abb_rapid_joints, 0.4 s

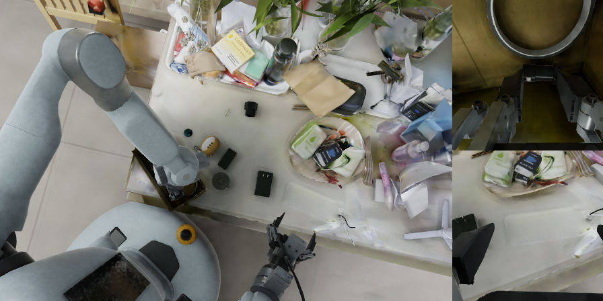R joints -92 78 31 117 5 -30 -7, 412 -216 140, 79 12 -59, 16 -99 2, 98. L joints -22 -70 114 -101 -150 21 -34, 215 121 23, -30 1 -96, -33 -94 10, 33. Camera 324 -27 1220, 9 9 -99, 69 -73 -1
T_ROB_R: MoveAbsJ [-92.2,78.4,30.9,116.6,4.8,-30.5,-6.7], vmax, fine, tool0;
T_ROB_R: g_MoveTo 98.4;
T_ROB_L: MoveAbsJ [-21.7,-70.2,113.8,-100.5,-150.2,21.2,-34.4], vmax, fine, tool0;
T_ROB_L: g_MoveTo 33.0;

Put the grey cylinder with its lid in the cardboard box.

T_ROB_L: MoveAbsJ [-24.4,-67.5,112.1,-104.2,-151.2,22.5,-37.2], vmax, fine, tool0;
T_ROB_L: g_MoveTo 48.0;
